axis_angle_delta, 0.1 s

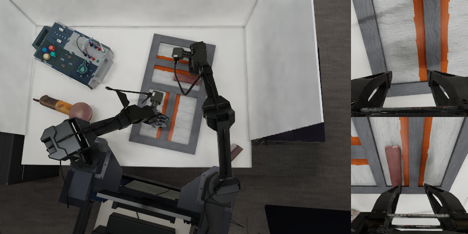R 526 -81 70, 0 -4 -100, 100 1 0, 61. L 212 62 107, 0 1 -100, -10 -100 -1, 56. Camera 85 -73 1202, 15 3 -99, 22 -98 0

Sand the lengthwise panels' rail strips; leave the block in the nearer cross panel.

right position: -1.3 1.1 0.3; rotation: -0.99 0.01 0.11 4.0; gripper: 6.2
left position: 1.2 3.7 0.9; rotation: 0.12 0.22 -0.97 3.1; gripper: 5.7
